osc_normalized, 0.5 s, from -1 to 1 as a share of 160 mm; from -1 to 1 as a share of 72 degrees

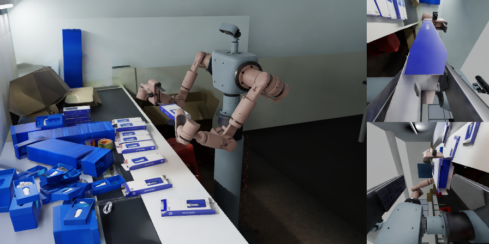R 403 -104 326, -9 100 0, 0 0 -100, 82. L 385 127 283, -26 -96 0, 0 0 100, 29. Camera 944 1739 874, -32 -88 -34, -94 34 0

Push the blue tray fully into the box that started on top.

[0.037, 0.099, 0.009, 0.002, 0.005, -0.005, -0.99, -0.001, 0.003, -0.002, 0.000, 0.000, 0.000, 0.39]
